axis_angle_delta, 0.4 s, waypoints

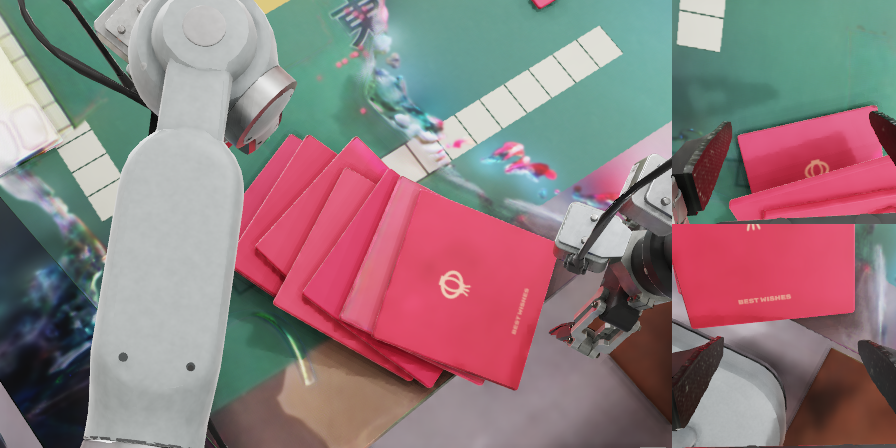R 220 -154 72, 27 10 -96, 46 -88 3, 85. L 509 22 81, 17 -5 -98, 17 -98 8, 85. Camera 121 186 999, 28 -22 -94, -61 -79 0

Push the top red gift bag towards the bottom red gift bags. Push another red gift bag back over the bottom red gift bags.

right position: -0.3 0.2 -2.1; rotation: -0.27 0.87 0.41 5.1; gripper: 8.5
left position: 0.4 -0.3 -2.6; rotation: 0.11 0.88 0.47 8.6; gripper: 8.4
